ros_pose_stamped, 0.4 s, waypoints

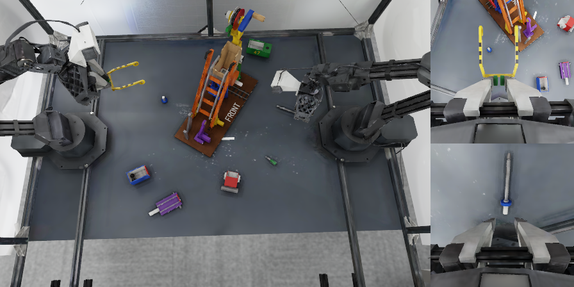R 80 -314 66, -4 -9 -100, 92 -39 0, 32. L 68 277 299, 17 -48 -86, -94 -33 0, 18. Camera -319 -13 968, 30 1 -95, -2 -100 -1
right_pose: {position: {x: 0.0802, y: -0.3141, z: 0.0658}, orientation: {x: 0.833, y: 0.551, z: -0.043, w: 0.026}}
right_gripper: {position: 0.0317}
left_pose: {position: {x: 0.0676, y: 0.2768, z: 0.2988}, orientation: {x: 0.788, y: -0.558, z: 0.214, w: 0.150}}
left_gripper: {position: 0.0178}

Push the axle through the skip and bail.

right_pose: {position: {x: 0.0781, y: -0.3218, z: 0.0175}, orientation: {x: 0.845, y: 0.532, z: -0.046, w: 0.028}}
right_gripper: {position: 0.0324}
left_pose: {position: {x: 0.0674, y: 0.2767, z: 0.2989}, orientation: {x: 0.787, y: -0.559, z: 0.213, w: 0.150}}
left_gripper: {position: 0.0000}
